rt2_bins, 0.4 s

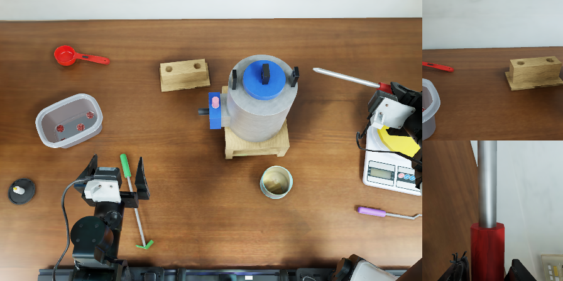R 392 -346 221, 90 18 -40, 44 -25 86, 17. L 244 240 183, 99 -2 -13, -2 -100 0, 95. Camera 30 33 898, 35 1 -94, 1 -100 -1

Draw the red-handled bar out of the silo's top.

0 118 136 104 153 202 92 255 128 128 128 128 128 128 0
